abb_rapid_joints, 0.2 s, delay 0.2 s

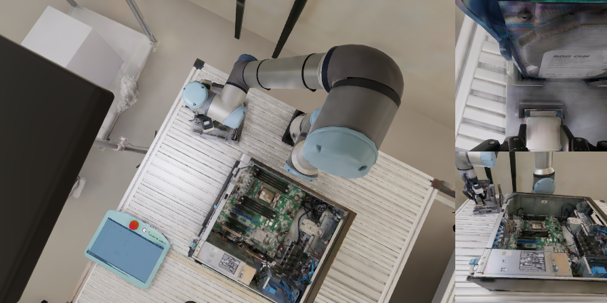R joints 0 -80 131 -143 -94 -102, 111 -427 38, -7 -2 -100, -19 98 0, 41. Camera 290 -248 1028, -7 -2 -100, -42 91 1
MoveAbsJ [0.5,-79.8,131.0,-143.0,-93.5,-102.2], vmax, fine, tool0;
g_MoveTo 41.4;

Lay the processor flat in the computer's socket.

MoveAbsJ [1.5,-90.0,124.7,-126.3,-93.5,-95.1], vmax, fine, tool0;
g_MoveTo 1.0;
